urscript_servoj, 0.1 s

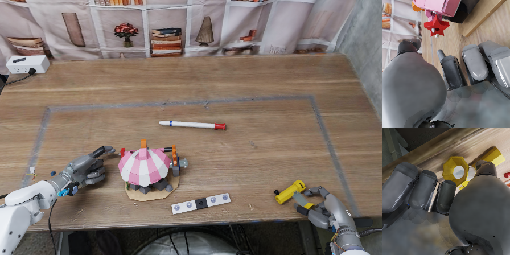R joints -116 -32 16 -124 -6 -10 -13, 324 -372 22, 47 48 -74, -59 79 13, 47, tips -52 -136 235, -51 -194 235, -14 -138 140, 5 -143 133, 21 -150 124. L joints 70 32 -6 -104 -45 42 -11, 509 210 82, 29 -96 6, 37 5 -93, 37, tips -68 145 222, -67 191 221, -32 150 130, -10 154 129, 2 168 110. Camera 34 -9 875, 57 -4 -82, -7 -100 0
servoj([-2.0295, -0.5648, 0.2872, -2.1567, -0.1125, -0.1729, -0.2300]) # right
rq_move(129) # right
set_thumb([-0.052, -0.136, 0.235]) # right
set_index([-0.051, -0.194, 0.235]) # right
set_middle([-0.014, -0.138, 0.140]) # right
set_ring([0.005, -0.143, 0.133]) # right
set_little([0.021, -0.150, 0.124]) # right
servoj([1.2139, 0.5629, -0.1113, -1.8217, -0.7914, 0.7292, -0.1908]) # left
rq_move(156) # left
set_thumb([-0.068, 0.145, 0.222]) # left
set_index([-0.067, 0.191, 0.221]) # left
set_middle([-0.032, 0.150, 0.130]) # left
set_ring([-0.010, 0.154, 0.129]) # left
set_little([0.002, 0.168, 0.110]) # left

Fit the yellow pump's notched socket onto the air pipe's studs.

servoj([-2.0188, -0.5665, 0.2785, -2.1491, -0.1149, -0.1750, -0.2316]) # right
rq_move(216) # right
set_thumb([-0.047, -0.145, 0.233]) # right
set_index([-0.047, -0.183, 0.233]) # right
rq_move(149) # left
set_index([-0.066, 0.190, 0.221]) # left
